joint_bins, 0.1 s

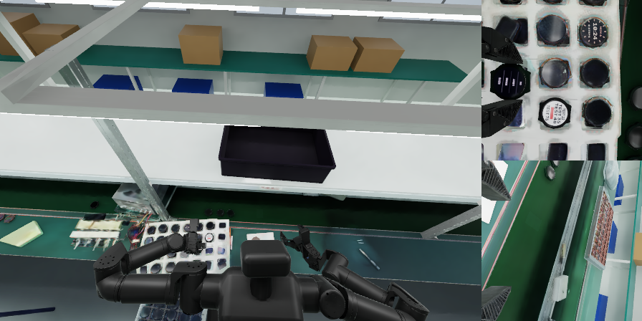R joints 59 -72 -16 -146 -57 11 -28, 360 -211 180, 79 33 -52, 40 -92 3, 107. L joints -38 94 -71 -138 126 24 54, 249 314 87, 19 1 -98, 10 -100 1, 54. Camera -75 75 1310, 63 1 -78, 5 -100 2

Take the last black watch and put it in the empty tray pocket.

131 139 106 132 115 140 142 254 129 125 127 131 125 128 127 99
